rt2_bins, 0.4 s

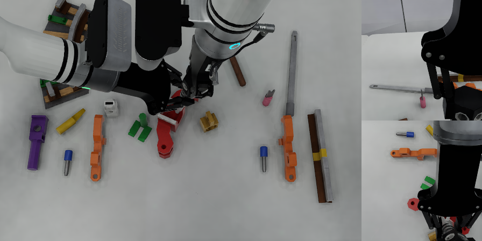R 386 -7 229, 8 17 -98, 100 2 8, 30. L 390 6 175, 7 -77 -63, -100 -2 -8, 21. Camera 110 14 790, 35 0 -93, 0 -100 0

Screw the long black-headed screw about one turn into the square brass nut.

0 126 100 147 154 146 105 255 128 128 128 128 128 130 82
